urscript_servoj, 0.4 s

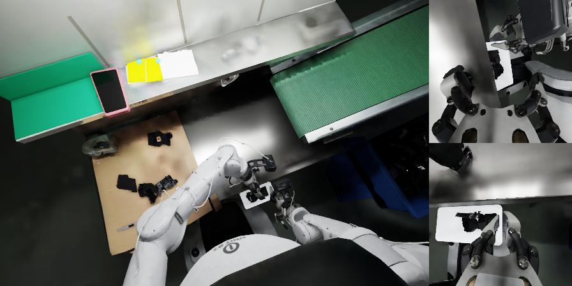R joints -133 -37 66 -113 -36 27 -16, 181 -270 -35, 74 10 -67, 0 -99 -15, 5. L joints 34 -102 -7 -51 18 -41 -60, 213 -202 41, -51 -45 -73, -85 18 49, 120. Camera 233 -1 928, 25 -9 -96, -35 -94 0
servoj([-2.3295, -0.6539, 1.1456, -1.9712, -0.6230, 0.4687, -0.2859]) # right
rq_move(244) # right
servoj([0.5981, -1.7880, -0.1298, -0.8824, 0.3175, -0.7072, -1.0469]) # left
rq_move(0) # left

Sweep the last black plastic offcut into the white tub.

rq_move(255) # right
servoj([0.6293, -1.7874, -0.1294, -0.8968, 0.2736, -0.6999, -1.0694]) # left
